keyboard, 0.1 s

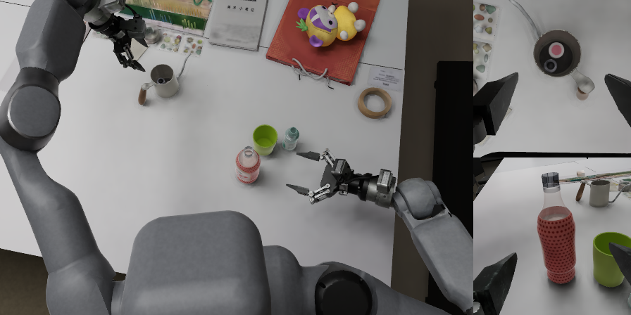R 138 985 292, -90 29 33, 34 -1 94, 87. L -270 978 622, 35 94 -1, -1 0 -100, 79. Camera 1159, -1 95 31, 100 1 0

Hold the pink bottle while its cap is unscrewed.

L> z9
